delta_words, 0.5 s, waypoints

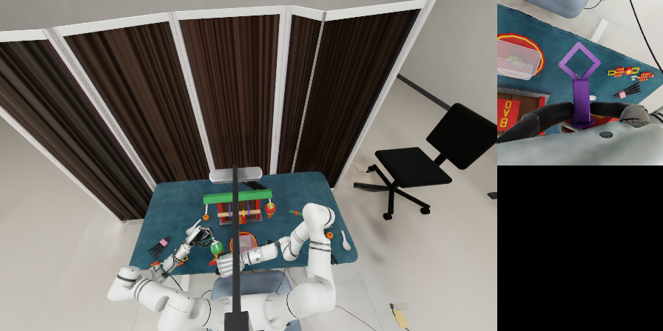R -146 937 275, -35 89 30, -85 -17 -50, 15, tips 3 106 104, -9 121 136, -14 82 80, -29 82 69, -48 84 66. L -204 897 372, 86 -31 -41, 33 -28 90, 11, tips -6 101 104, 13 111 134, 14 82 76, 29 81 63, 47 85 58. Camera 1255, -3 73 69, 100 4 0

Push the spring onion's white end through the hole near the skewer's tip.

R away 1 close 15t500500500i500500500 L right 1 tipaway 0 open 17t501498504i500504502m500500500
